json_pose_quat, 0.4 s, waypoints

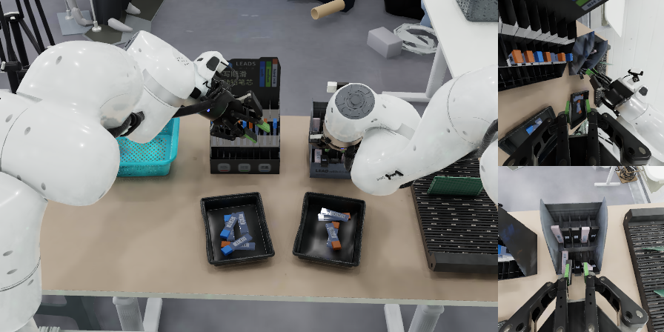R 627 -125 90, 59 -2 -81, -3 -100 1, 26. L 576 58 171, 9 -74 -67, 1 -67 74, 30. Camera -405 53 968, 74 2 -68, 3 -100 0
{"right": {"position": [0.627, -0.125, 0.090], "rotation": [0.008, 0.951, -0.016, 0.310], "gripper": 0.026}, "left": {"position": [0.576, 0.058, 0.171], "rotation": [0.405, 0.913, 0.020, 0.038], "gripper": 0.030}}

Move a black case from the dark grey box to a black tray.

{"right": {"position": [0.600, -0.126, 0.133], "rotation": [0.005, 0.961, 0.099, 0.258]}, "left": {"rotation": [0.405, 0.913, 0.020, 0.037]}}
